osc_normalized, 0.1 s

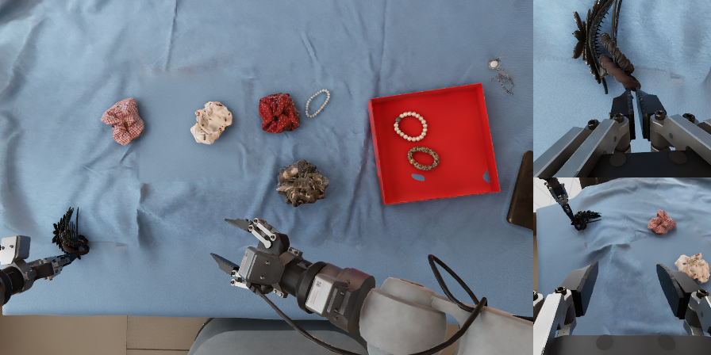R 392 95 247, 28 78 -56, 94 -34 -1, 60. L 328 451 60, 13 -19 -97, 23 -95 21, 5. Camera 459 -1 855, 5 4 -100, 1 -100 -4

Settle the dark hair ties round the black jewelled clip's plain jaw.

[0.000, 0.000, 0.000, 0.000, 0.000, 0.000, -0.19, 0.034, 0.011, -0.011, 0.000, 0.000, 0.000, 0.93]
